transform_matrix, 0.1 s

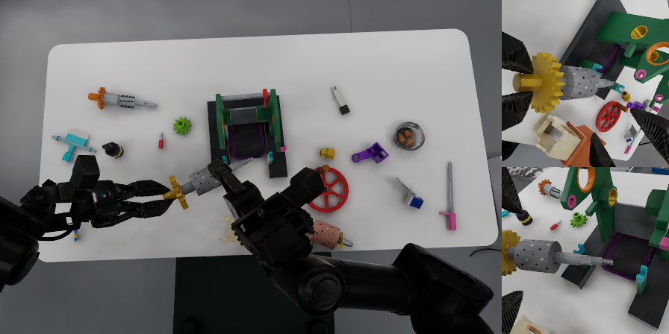R 368 67 154, 40 45 -80, -74 -35 -57, 90. L 349 188 109, 13 -76 -63, -84 -43 34, 22. Camera 284 -8 867, 17 1 -99, -3 -100 -1
right matrix: 0.542 -0.738 0.402 0.368 -0.819 -0.354 0.452 0.067 -0.191 -0.574 -0.796 0.154; gripper: 0.090
left matrix: 0.533 -0.836 0.132 0.349 -0.485 -0.430 -0.762 0.188 0.693 0.342 -0.634 0.109; gripper: 0.022

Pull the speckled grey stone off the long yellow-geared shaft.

right matrix: 0.556 -0.728 0.401 0.370 -0.810 -0.366 0.459 0.072 -0.188 -0.580 -0.793 0.152; gripper: 0.089
left matrix: 0.521 -0.844 0.130 0.351 -0.497 -0.423 -0.758 0.181 0.694 0.330 -0.640 0.106; gripper: 0.008
